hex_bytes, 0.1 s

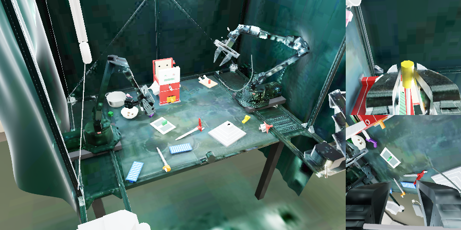R 254 644 1292, -53 80 -28, 85 50 -18, 33. L -179 801 1244, -33 0 94, -1 -100 0, 15. Camera 936, 0 62 78, 100 0 0

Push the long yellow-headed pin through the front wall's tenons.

8008008008008008006717E07FD7FF800800800FFF
